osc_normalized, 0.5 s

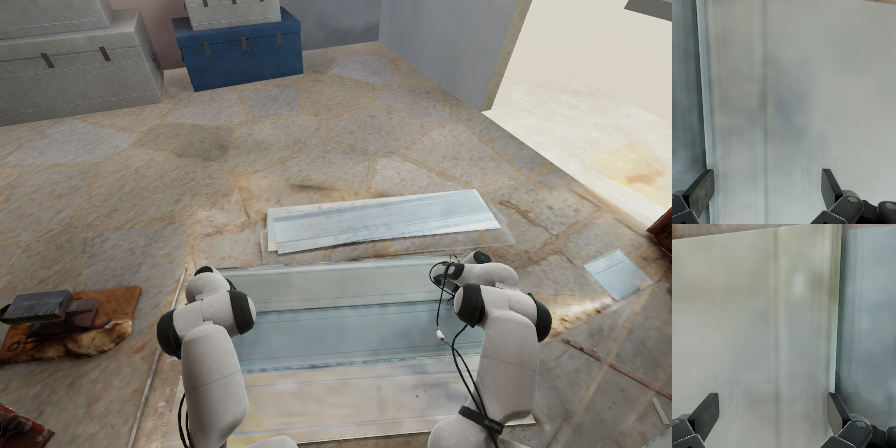R 687 -506 20, 22 0 -97, -97 -2 -22, 89. L 670 492 23, 22 0 -98, 98 2 22, 89. Camera -51 62 1292, 68 -4 -73, -6 -100 0

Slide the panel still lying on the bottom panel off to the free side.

[0.079, 0.004, 0.002, 0.000, 0.000, 0.000, -1.00, 0.081, 0.001, 0.000, 0.000, 0.000, 0.000, -1.00]
